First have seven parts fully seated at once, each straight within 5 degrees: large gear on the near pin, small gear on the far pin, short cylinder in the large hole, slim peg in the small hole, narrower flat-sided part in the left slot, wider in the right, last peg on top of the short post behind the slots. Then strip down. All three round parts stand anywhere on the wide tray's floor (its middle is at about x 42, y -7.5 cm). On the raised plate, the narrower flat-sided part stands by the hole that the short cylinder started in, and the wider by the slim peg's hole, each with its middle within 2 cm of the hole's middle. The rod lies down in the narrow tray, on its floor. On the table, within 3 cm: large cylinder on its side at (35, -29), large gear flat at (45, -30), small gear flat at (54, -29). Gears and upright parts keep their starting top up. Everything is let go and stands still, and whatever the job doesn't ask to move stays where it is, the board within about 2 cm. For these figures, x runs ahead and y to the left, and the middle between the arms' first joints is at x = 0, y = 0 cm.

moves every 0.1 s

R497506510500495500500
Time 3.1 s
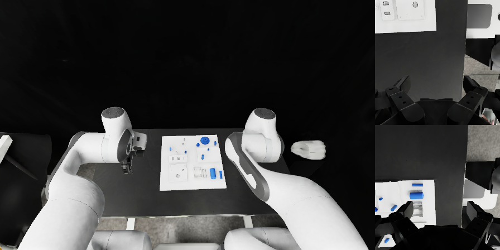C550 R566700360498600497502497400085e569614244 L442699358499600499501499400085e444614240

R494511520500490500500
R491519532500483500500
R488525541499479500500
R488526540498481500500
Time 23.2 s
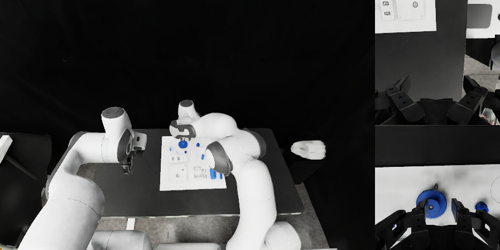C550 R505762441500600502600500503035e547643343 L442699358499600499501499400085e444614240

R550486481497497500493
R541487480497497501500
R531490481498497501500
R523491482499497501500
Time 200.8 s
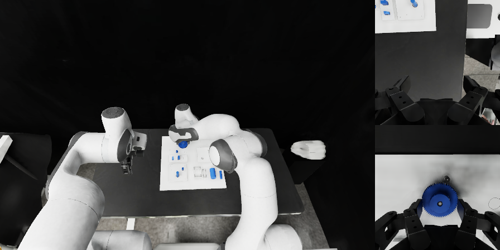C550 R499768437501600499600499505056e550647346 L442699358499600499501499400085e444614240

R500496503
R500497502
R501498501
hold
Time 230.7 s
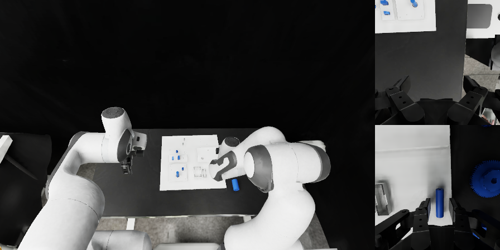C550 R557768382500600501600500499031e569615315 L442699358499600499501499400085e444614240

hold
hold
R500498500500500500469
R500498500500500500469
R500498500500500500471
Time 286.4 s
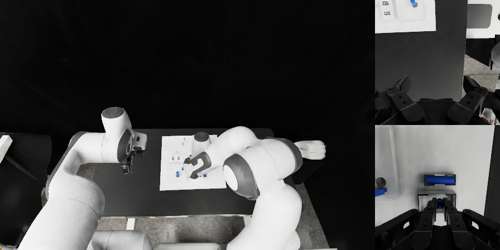C550 R523765384502600499504499400011e554617315 L442699358499600499501499400085e444614240

R497516505
R497515506
R497513506
R497512506
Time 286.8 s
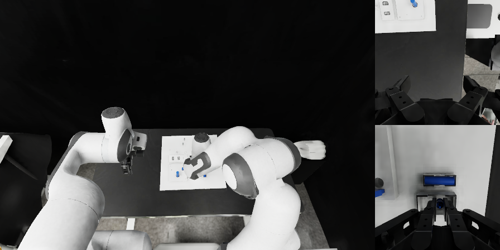C550 R523766384502600499504499400011e554617316 L442699358499600499501499400085e444614240

R496511506
R496511506
R496511506
R497510505
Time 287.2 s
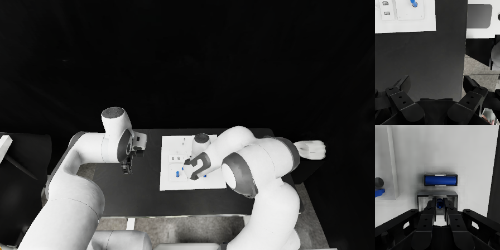C550 R523767384502600500504499400011e553618316 L442699358499600499501499400085e444614240

R497508505
R498504504
R497500505
R498500504
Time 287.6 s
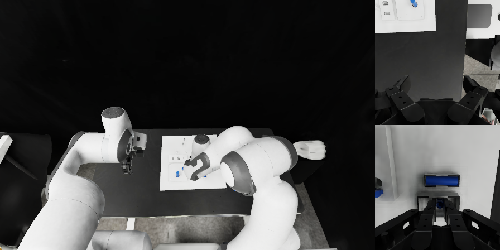C550 R523768385501600500504500400012e553619318 L442699358499600499501499400085e444614240

R498500503
R499500502
R499500500
hold
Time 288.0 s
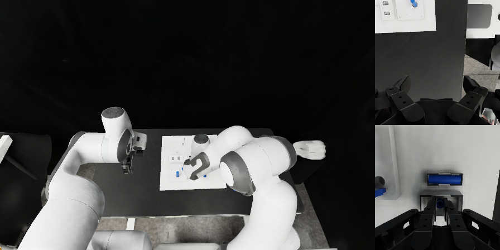C550 R522768386501600500505500400012e552619318 L442699358499600499501499400085e444614240

hold
hold
R500500499499500500514
R500500499499500500511
R500500499499500500511
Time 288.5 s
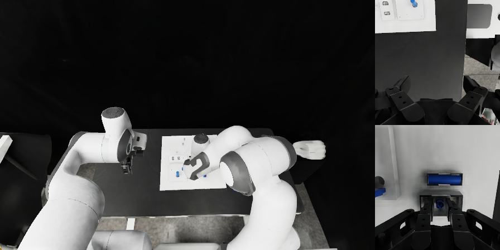C550 R522769386501600500505500400022e552619318 L442699358499600499501499400085e444614240

hold
hold
R500498500
R500498500
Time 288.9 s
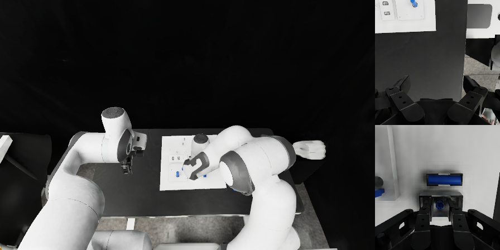C550 R522769386502600500505499400022e552619319 L442699358499600499501499400085e444614240

R500498499
R500498499
R500498499
R500498499
R500494499
R500489498
R501483498
R501476497
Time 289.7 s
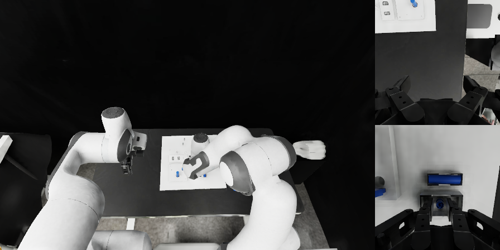C550 R522768386502600499505499400022e553619318 L442699358499600499501499400085e444614240

R501469497
R500464496
R497463497501496501500
R493463497501492501500
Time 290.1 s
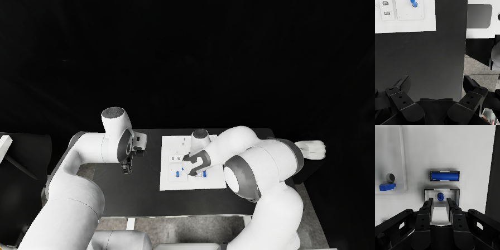C550 R521760387502600499506499400022e554616313 L442699358499600499501499400085e444614240

R487471499500485502517
R482479501500480502517
R478488504500476502516
R477495506500475501500
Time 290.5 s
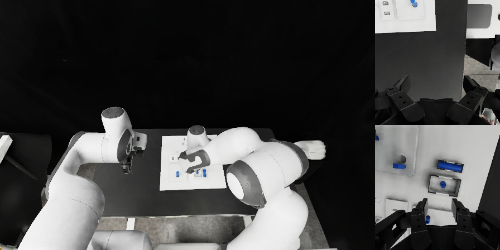C550 R515753387502600500525500403039e555614309 L442699358499600499501499400085e444614240

R477498507499474501500
R476501508499474501500
R476504510499473500500
R475506511500473500500
